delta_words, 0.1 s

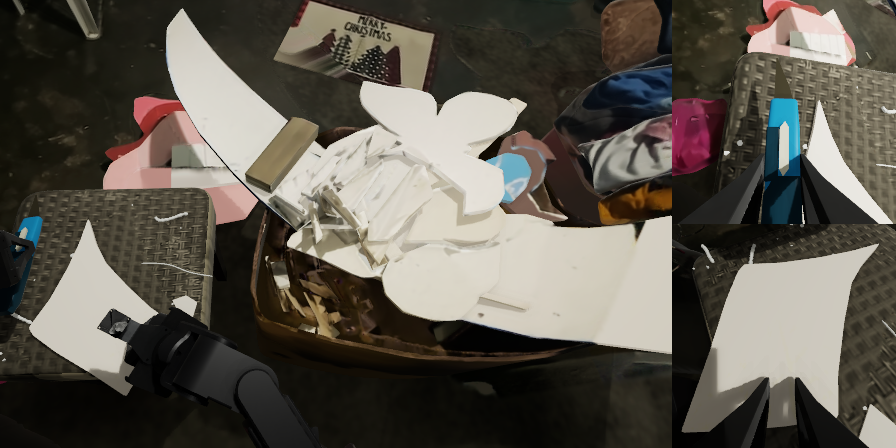R -191 614 92, -70 65 29, 38 1 92, 20. L -362 564 200, 6 81 59, 97 -20 17, 27. Camera 633, 15 89 43, 99 -16 0

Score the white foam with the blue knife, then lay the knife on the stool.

R right 7 down 5 near 6 tipright 1 open 1 L left 5 up 12 away 15 tipaway 2 cw 1 tipleft 3 close 27
